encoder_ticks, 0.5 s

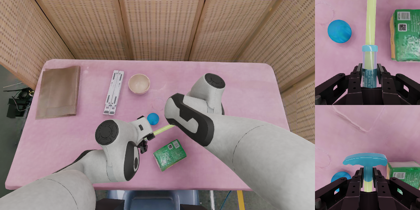R joints 13 13 1 -133 22 139 12, 476 -97 109, -13 22 -97, -87 -50 1, 17. L joints -26 -1 -3 -159 -39 168 21, 383 62 110, 14 -22 -97, -85 -53 0, 27. Camera 243 -2 879, 37 1 -93, 6 -100 2
2191,2196,2064,536,2293,3633,2180,17,1754,2034,2011,243,1609,3963,2288,27

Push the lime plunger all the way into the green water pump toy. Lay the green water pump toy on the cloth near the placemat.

2230,2173,2097,501,2311,3663,2231,1,1753,2034,2013,243,1611,3962,2286,0
